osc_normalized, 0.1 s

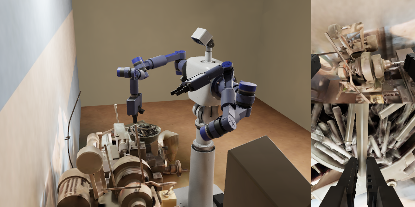R 486 58 271, 0 1 -100, 56 83 0, 7. L 384 399 533, 92 0 -38, -12 -95 -29, 82. Camera 947 1680 990, -32 -88 -34, -94 34 0

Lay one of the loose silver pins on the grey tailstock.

[0.047, -0.121, 0.009, 0.005, -0.003, -0.256, 1.00, 0.000, 0.000, 0.000, 0.000, 0.000, 0.000, -0.99]
